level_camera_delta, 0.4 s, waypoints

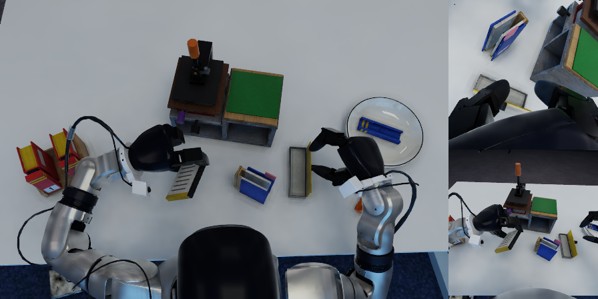R 186 704 250, -68 71 20, -22 -45 86, 30, tips -13 65 129, -14 103 127, -49 43 59. L -66 721 241, 64 76 5, 77 -64 -2, 64, tips 13 45 128, 13 119 136, 46 40 57. Camera 849, 0 93 36, 100 0 0

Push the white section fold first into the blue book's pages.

R462459498532476460506t500500500i500500500 L514456498455482469457i500500500
